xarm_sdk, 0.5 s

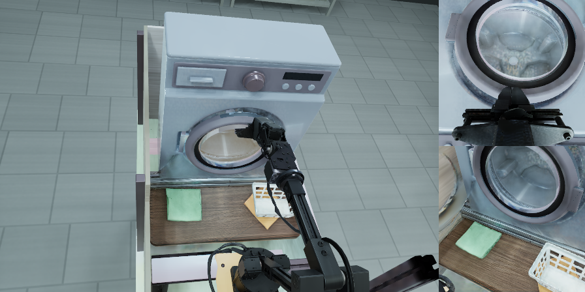R 282 0 330, 82 1 -58, -4 100 -3, 0. Camera -201 250 915, 58 -22 -79, -13 -98 18
arm.set_servo_cartesian([282.3, 0.0, 330.0, -177.0, 54.7, -175.5])
arm.set_gripper_position(0)

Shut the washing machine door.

arm.set_servo_cartesian([289.5, -1.1, 329.9, -178.5, 55.4, -177.8])
